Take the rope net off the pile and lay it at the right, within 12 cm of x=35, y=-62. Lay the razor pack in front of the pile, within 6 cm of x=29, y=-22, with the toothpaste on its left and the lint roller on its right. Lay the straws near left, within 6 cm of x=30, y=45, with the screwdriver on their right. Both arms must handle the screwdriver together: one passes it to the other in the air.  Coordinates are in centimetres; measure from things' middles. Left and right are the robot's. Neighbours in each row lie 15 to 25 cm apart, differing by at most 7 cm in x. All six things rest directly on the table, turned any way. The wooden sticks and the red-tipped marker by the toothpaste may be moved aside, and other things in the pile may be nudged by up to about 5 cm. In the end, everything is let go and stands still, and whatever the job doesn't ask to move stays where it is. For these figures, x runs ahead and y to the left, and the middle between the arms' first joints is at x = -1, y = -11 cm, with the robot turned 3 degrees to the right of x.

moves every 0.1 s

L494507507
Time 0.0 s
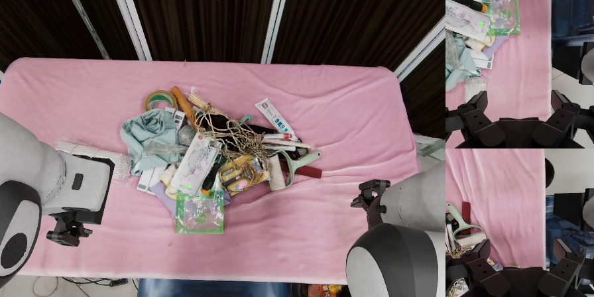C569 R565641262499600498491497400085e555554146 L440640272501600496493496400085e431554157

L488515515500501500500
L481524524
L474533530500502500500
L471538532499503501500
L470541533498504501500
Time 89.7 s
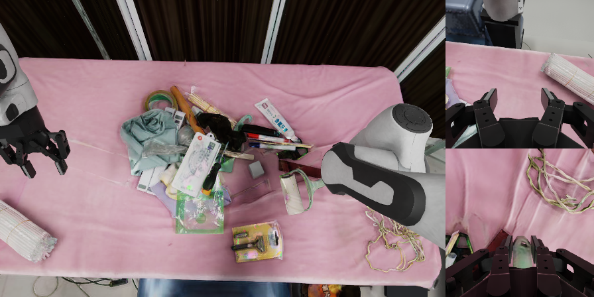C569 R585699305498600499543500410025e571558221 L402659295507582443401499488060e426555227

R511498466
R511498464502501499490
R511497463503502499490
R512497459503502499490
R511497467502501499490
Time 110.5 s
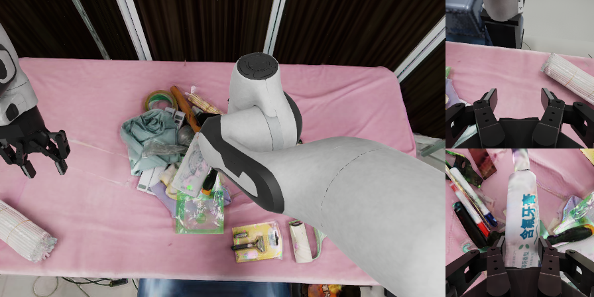C569 R515686322500600498438499421041e548561227 L402659295507582443401499488060e426555227

R483495473503488499490
R482495472503487500490
R479496468503486500490
R483496476503488500490
R481497474503488500490
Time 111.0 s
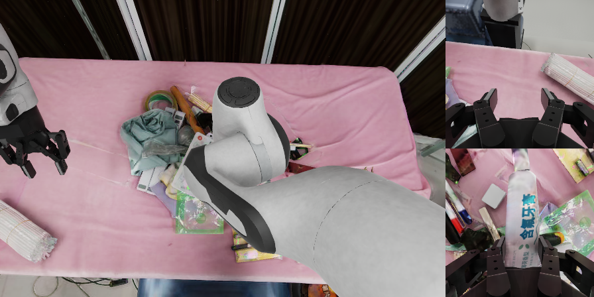C569 R507685309500600499448499415041e547557220 L402659295507582443401499488060e426555227

R480498473503488500490
R477500469503487500490
R481499476503489500490
R480500475503488500490
R479501474503488500490
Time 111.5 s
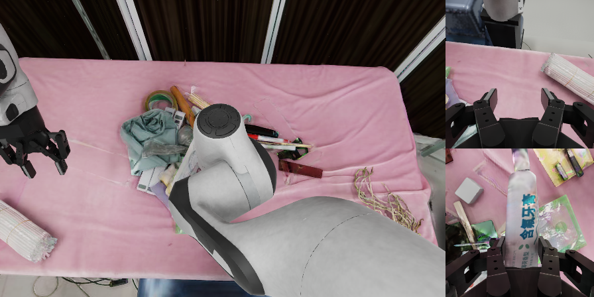C569 R499686297500600499457499410041e545554214 L402659295507582443401499488060e426555227

R476503471503486500490
R481502478503488500490
R480503477503488500490
R479504476503488500490
R476506473503487501490
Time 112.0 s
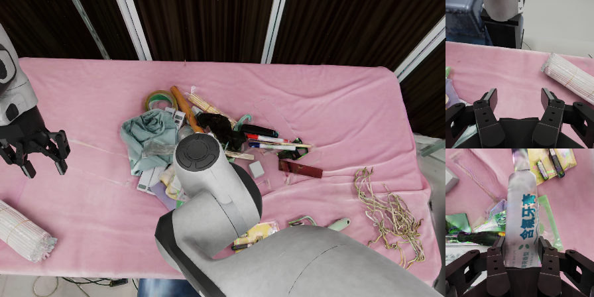C569 R491690285501600498467499406041e544553211 L402659295507582443401499488060e426555227

R479504479503489501490
R478505478503488501490
R477505477503488501490
R474506473503487501490
R479504479503489501490
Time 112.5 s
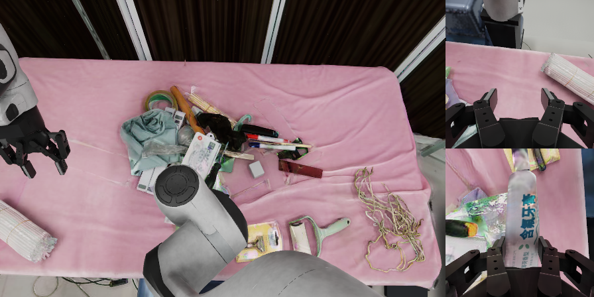C569 R484694272501600498479499402041e542553209 L402659295507582443401499488060e426555227

R477505477503489501490
R476505477503489501490
R473507473503488501490
R476505479503490501490
R476512480503492501490
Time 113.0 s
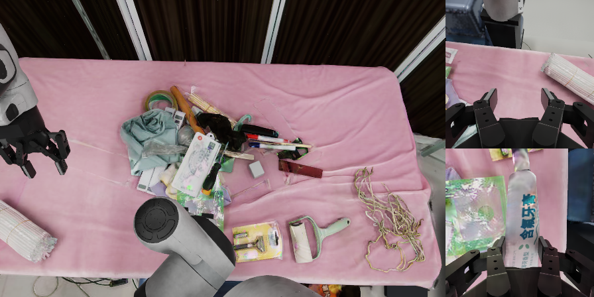C569 R477697261501600499491499400041e539553207 L402659295507582443401499488060e426555227

R477518483502493501490
R477522485502493501490
R479522490501495502490
R482525496500497502490
R485526503
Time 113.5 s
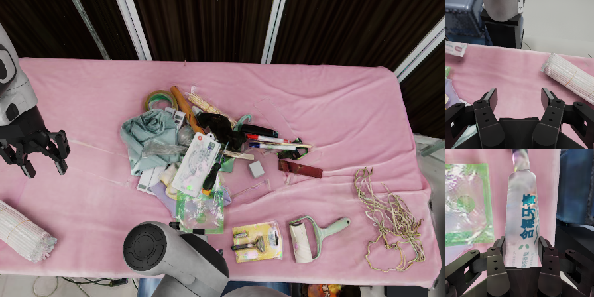C569 R473701254502600501497501400041e537554208 L402659295507582443401499488060e426555227

R487526507
R488524509
R487520509
R486517510
R485516510
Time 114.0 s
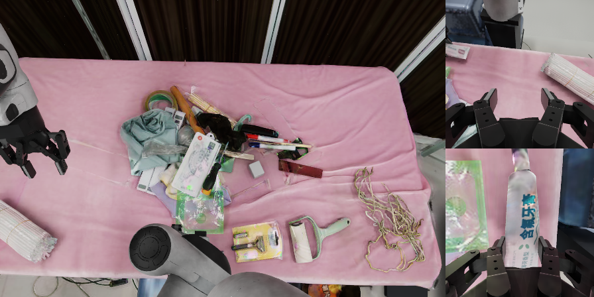C569 R474707253501600500497500400041e534556212 L402659295507582443401499488060e426555227

R485516511
R485517511
R485517511
R485515511
R484512511
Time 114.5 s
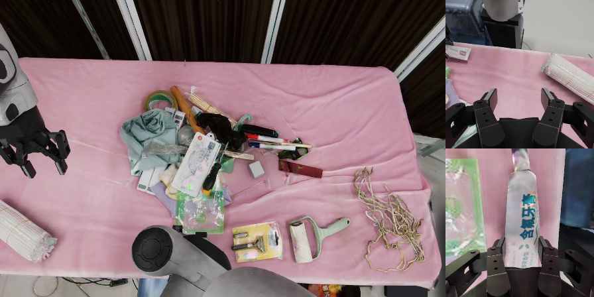C569 R474710252501600500497500400041e533558214 L402659295507582443401499488060e426555227

R484510512501499502531
R484509512501499502531
R485508512501499502531
R485508512501500501525
R486508511501500501513
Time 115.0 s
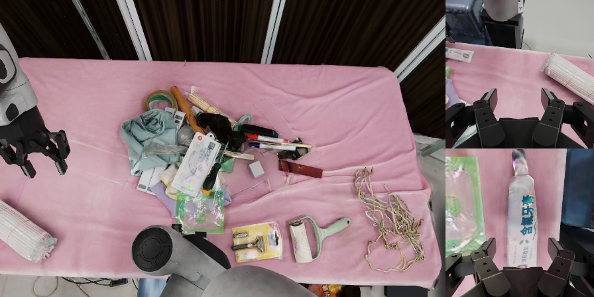C569 R474710253501600500498500400071e533558214 L402659295507582443401499488060e426555227

R486509511
R486509511
R486509511
R486509511
R486509511
R486509511
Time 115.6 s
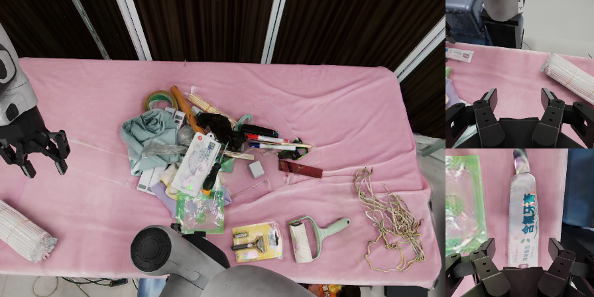C569 R473710254501600501497501400072e532558215 L402659295507582443401499488060e426555227

R488509509
R491508506
R495506503
R497503501
hold
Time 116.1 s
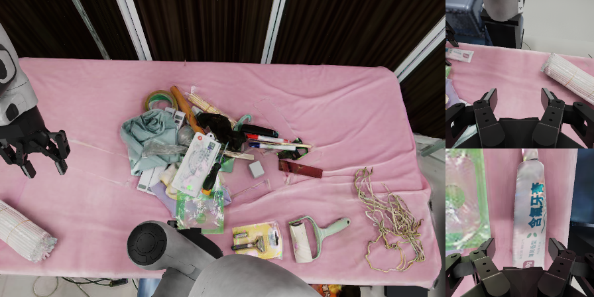C569 R470712255500600501498501400072e531560217 L402659295507582443401499488060e426555227

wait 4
R500484500
R501469500
R505453505501497499500
R511439509501495498500
R516445513503488495500
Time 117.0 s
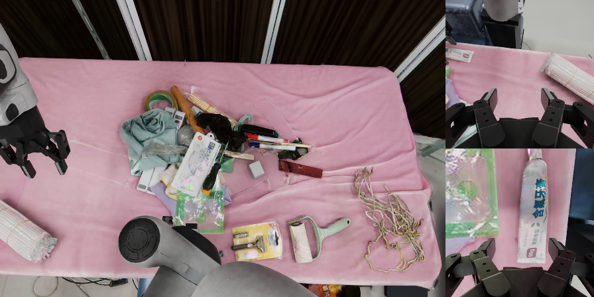C569 R469704258501600502500502400072e533557214 L402659295507582443401499488060e426555227

R520456514504481493500
R522472514505477491493
R522484515505474490493
R523491519505474489489
R524493523505474489500
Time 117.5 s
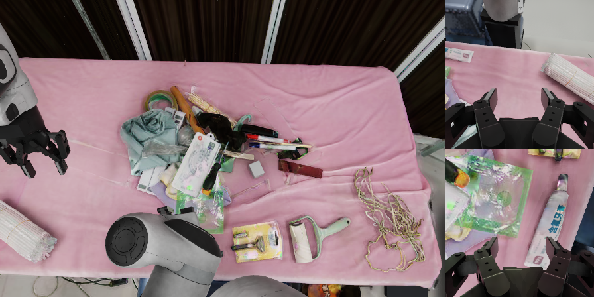C569 R474696265509599512527509404063e537554208 L402659295507582443401499488060e426555227

R524494525505473488493
R523495526505473488500
R521496526505473488494
R520497525504473488500
R520498525504474488494
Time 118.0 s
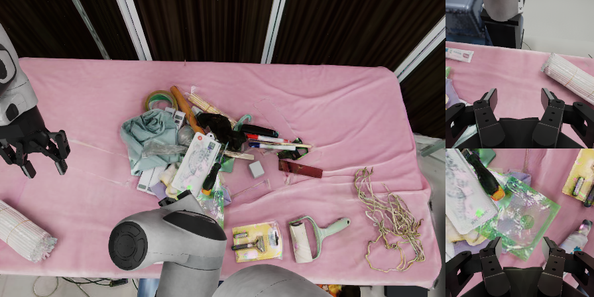C569 R480694274515596524554512417055e538554209 L402659295507582443401499488060e426555227

R519499526504474488500
R519500526504474488493
R518501526504474488500
R513501518502481491500
R511501517501482492500
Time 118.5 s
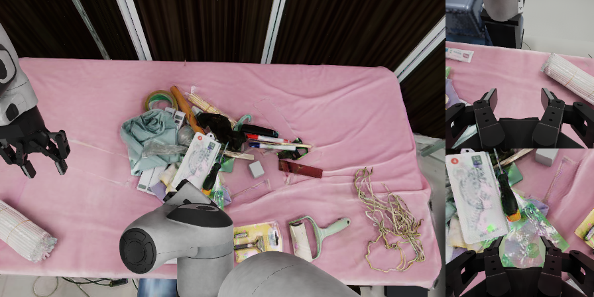C569 R486694283519591537579508439048e538554210 L402659295507582443401499488060e426555227

R509501516501483493500
R509500516502483494500
R508501512501487495500
R508501511500489495493
R507501510500490495493
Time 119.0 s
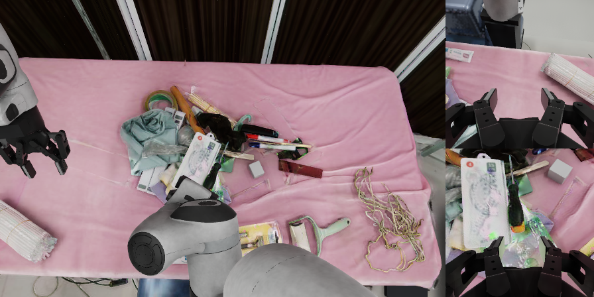C569 R488694288518588543588505452044e539555212 L402659295507582443401499488060e426555227

R507500510500489496493
R507501511500489496500
R508501511500489496500
R508501510500491496500
R506501507499493497500
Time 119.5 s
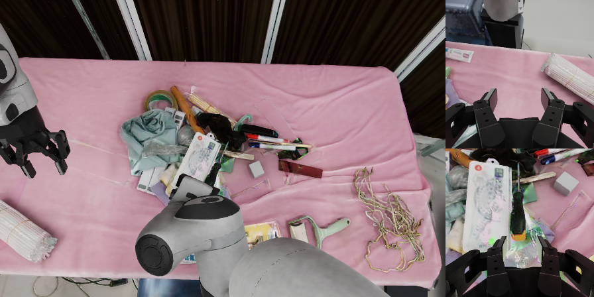C569 R490694291517586547592503461041e539555212 L402659295507582443401499488060e426555227

R504501504499495498500
R502500503498497498500
R502500503498497498500
R502500503498498498500
R503501502498498498500
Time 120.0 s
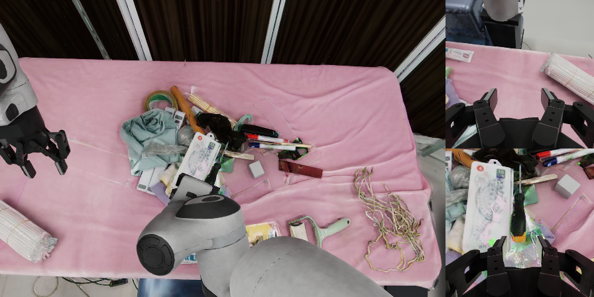C569 R490694291517586548593502463041e539555213 L402659295507582443401499488060e426555227

R503501502
R503501502
R503501502
R503500502
R503500502
R503500502
R503500502
R503500502
R503501501
R502501500
hold
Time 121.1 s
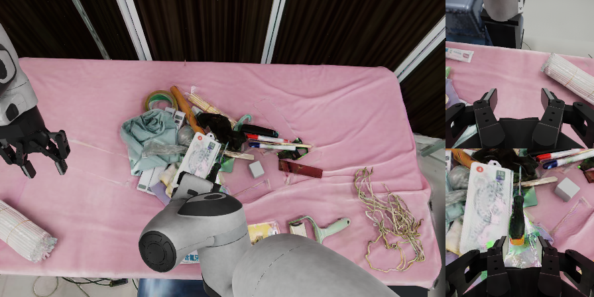C569 R491694292517586548594501465041e539555213 L402659295507582443401499488060e426555227

R499501498
R498500497
R498500497
R499500498
hold
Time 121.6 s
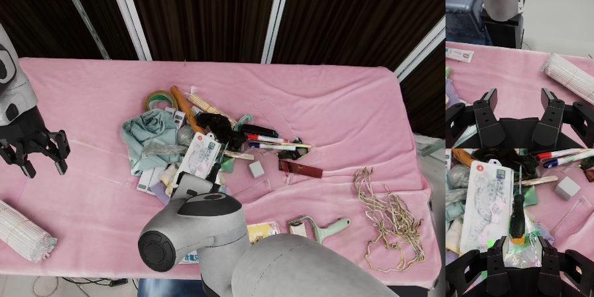C569 R491694292517587547594501465041e539555213 L402659295507582443401499488060e426555227

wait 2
R501503497496501502500
R501506496493501503500
R502507496492500503500
R503508496491500504500
R503509495491500505500
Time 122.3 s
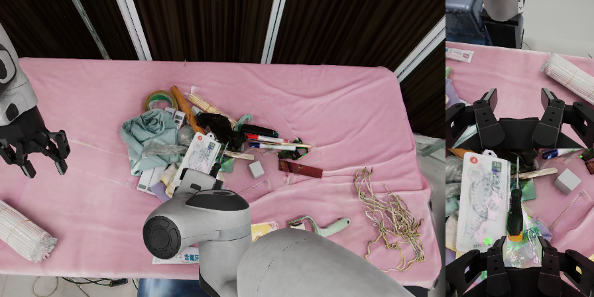C569 R492696291515591539593500464041e540556214 L402659295507582443401499488060e426555227

R502508494492500505500
R502509493491500504500
R503509491490500504500
R502508491491500504500
R502509492491500505500
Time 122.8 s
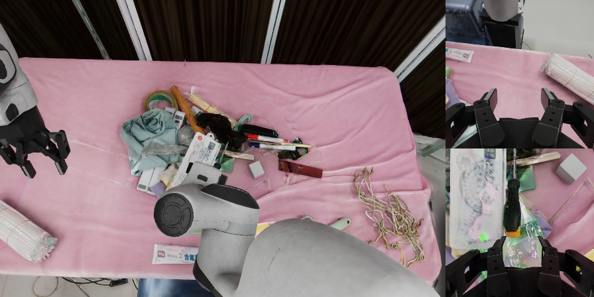C569 R492698290511595528593500463041e542557217 L402659295507582443401499488060e426555227

R503509492490500505500
R503509492491500505500
R503509493494499503500
R502510494497500502500
R500509494
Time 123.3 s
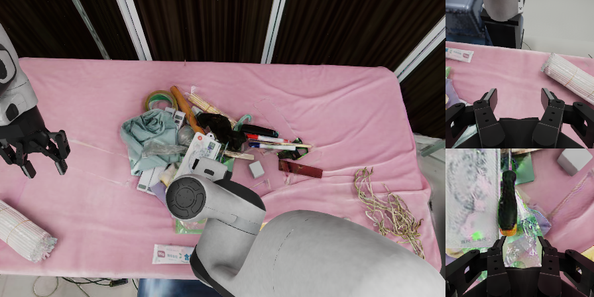C569 R493701289508598520593500463041e543558220 L402659295507582443401499488060e426555227

R499510494
R499510495
R500509497
R500509498
R501510500
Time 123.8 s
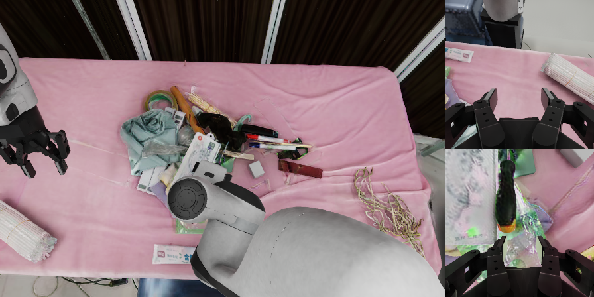C569 R493704288507598518593500463041e543559221 L402659295507582443401499488060e426555227

R501509501
R500510501
R499511501
R499510501
R496508503
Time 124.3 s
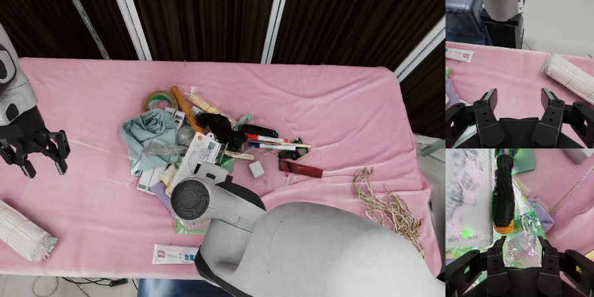C569 R494708288506598517593500464041e542560224 L402659295507582443401499488060e426555227

R493505504
R492503505503501500500
R491502505503501500500
R491502505503501499500
R492502505
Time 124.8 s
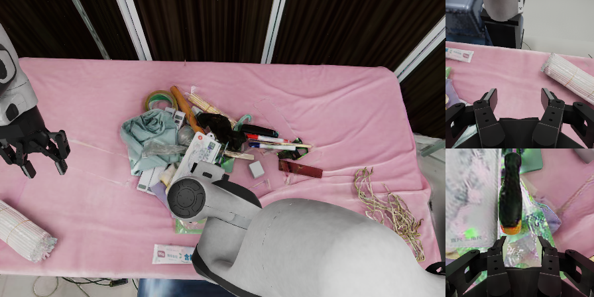C569 R491708289505598517593501464041e541562225 L402659295507582443401499488060e426555227

R492502505
R492502506
R493503505
R492503505
R491503505
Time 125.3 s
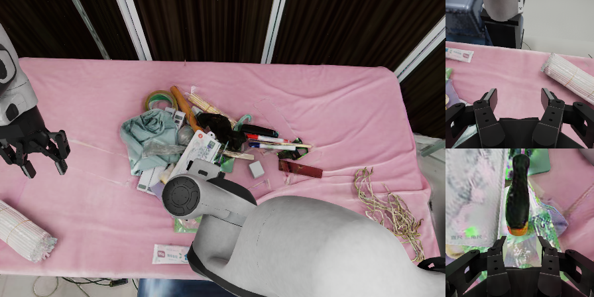C569 R489708290505598518594501465041e540562226 L402659295507582443401499488060e426555227

R491503504
R493503503
R495503501
R497503500
R497503500
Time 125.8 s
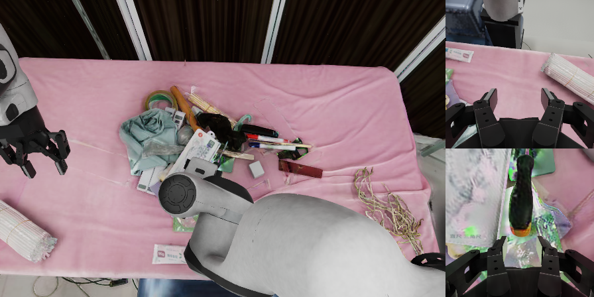C569 R487708291506598518594501465041e540563227 L402659295507582443401499488060e426555227

R497502500
R497502500
R497502500
R497502500
R497502500
R498502500
R498502500
R500502500
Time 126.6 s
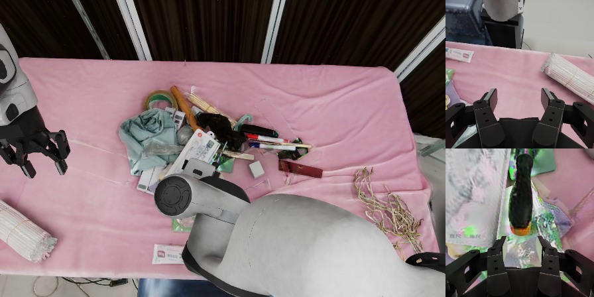C569 R486708291507598519593501463041e539563227 L402659295507582443401499488060e426555227

R501502501
R502502501
R502501501
R503500501
R503500501
R506493504508502497500
R508485506515504494500
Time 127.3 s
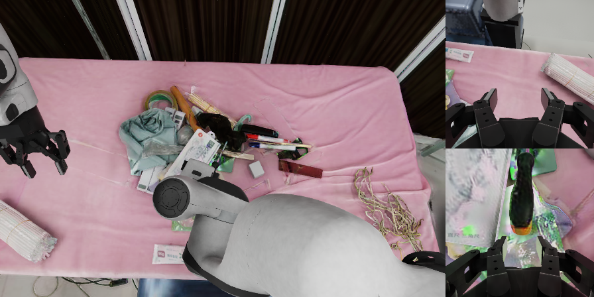C569 R486709292508597522593501463041e538563227 L402659295507582443401499488060e426555227

R510484511521505491500
R513482516524506490500
R514486518520505491500
R514491519516504493500
R512498517509502496500
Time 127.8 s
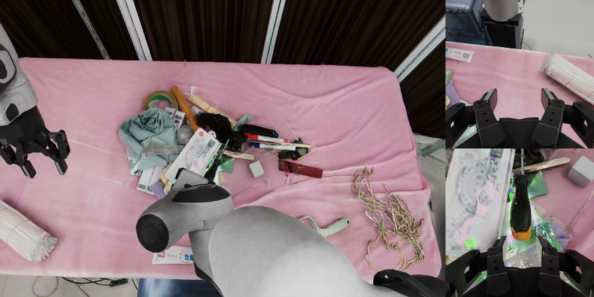C569 R488707297520588544591501458041e531563223 L402659295507582443401499488060e426555227

R511505514505501498500
R508507510
R506505506
R504503503
R504503502
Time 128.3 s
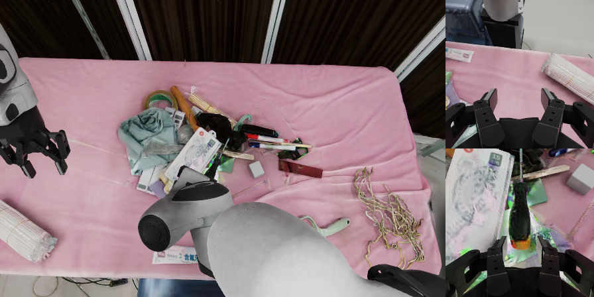C569 R490707299521586546591501458041e530564224 L402659295507582443401499488060e426555227

R504503502500500500460
R504502502500500500460
R504502502500500500460
R506504500500501500473
R506504499500501500473
R506503499500500500473
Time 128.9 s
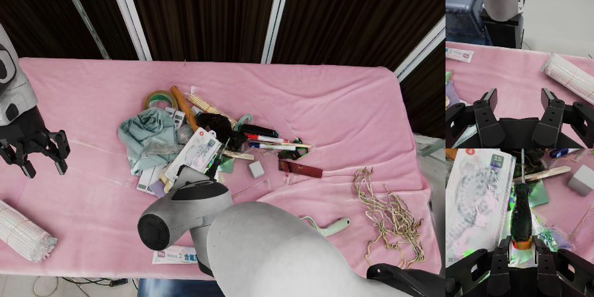C569 R489707300521586547590501457027e530564224 L402659295507582443401499488060e426555227

R506503499
R506503499
R506503499
R506503499
R505495496 L513500502
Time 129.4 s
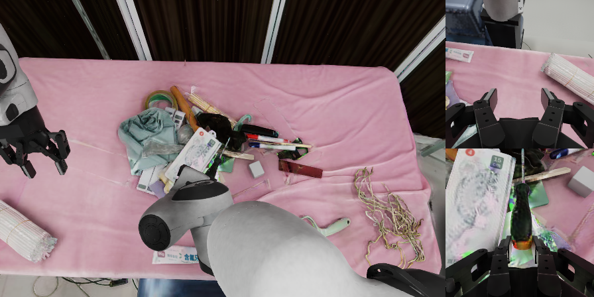C569 R490707300521586547591501458027e530564224 L403659295507582443401499488060e426555227

R503486493 L526500504500501500500
R504480489 L540500507
R506475485 L550500508
R508469481 L555499508499499500500
R508469481 L543499505
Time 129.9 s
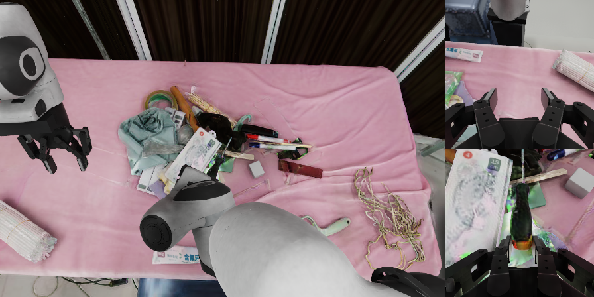C569 R491706300521586547590501457027e531563223 L415660298504582443400499492060e429555228

R508463481 L542499504
R507458482 L543499505499497500500
R507453483 L548499506
R507458484 L540499505
R505459484499496499490 L542499507499498500500
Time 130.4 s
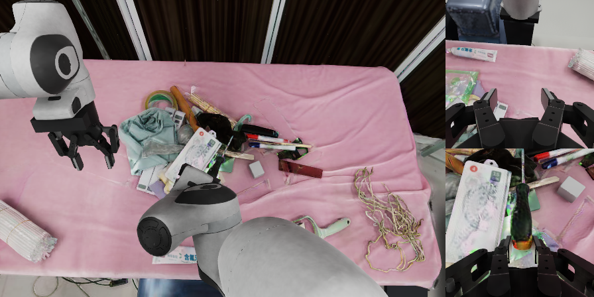C569 R491697298520586547590502457027e535558217 L430660299503582443400499493060e432555228

R503461483499493499490 L544499508
R501461482499491498490 L549499511
R502466483499492499490 L541499510
R500466482499490499490 L543499511499498500500
R499466481498487500490 L544499511
